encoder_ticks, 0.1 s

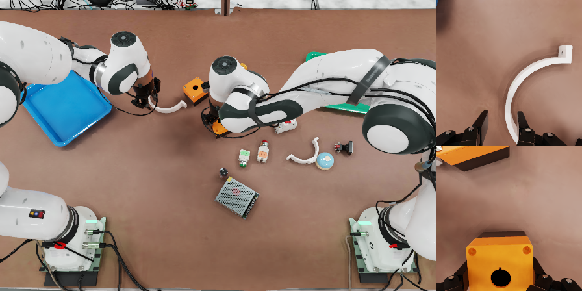R joints 41 38 14 -100 -12 137 38, 384 25 46, 0 0 -100, 41 -91 0, 73. L joints -7 18 -19 -133 10 149 -87, 461 296 57, -2 -1 -100, 80 -59 -1, 40. Camera -92 23 1037, 36 1 -93, 1 -100 -1
2512,2480,2211,912,1912,3612,2477,73,1969,2252,1831,538,2157,3742,1057,40

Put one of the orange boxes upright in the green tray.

2511,2474,2212,902,1912,3617,2478,33,1958,2248,1839,539,2177,3746,1035,40
